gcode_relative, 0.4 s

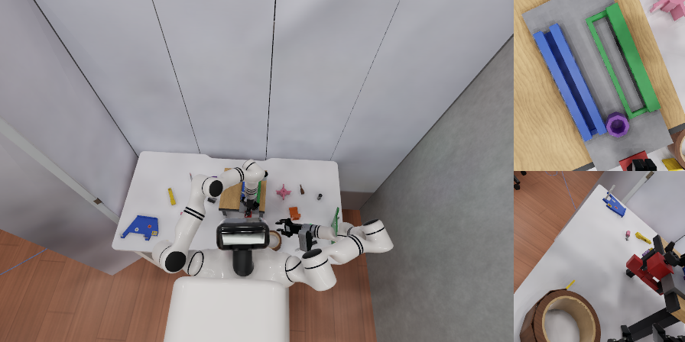R 256 -139 130, 24 80 -55, 77 19 61, 28. L 319 10 183, -12 5 -99, -39 -92 0, 6. Camera -178 -48 1465, 48 2 -88, 6 -100 0

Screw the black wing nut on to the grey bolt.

T1 G91 G1 X42.4 Y-34.5 Z52.7 A12.1 B8.8 C-23.4 S27.4
T2 G91 G1 X0.0 Y0.0 Z0.0 A0.0 B0.0 C0.0 S0.0
